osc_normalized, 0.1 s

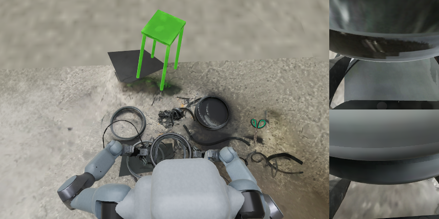R 230 -82 67, 7 80 -60, 100 -8 0, 101. L 251 119 69, -8 -80 -60, -100 10 0, 101. Camera 55 38 1460, 35 0 -94, -4 -100 -2

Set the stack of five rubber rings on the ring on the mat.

[0.008, 0.076, 0.005, 0.003, 0.004, 0.026, -1.00, -0.009, 0.074, -0.004, 0.011, 0.007, 0.028, -1.00]
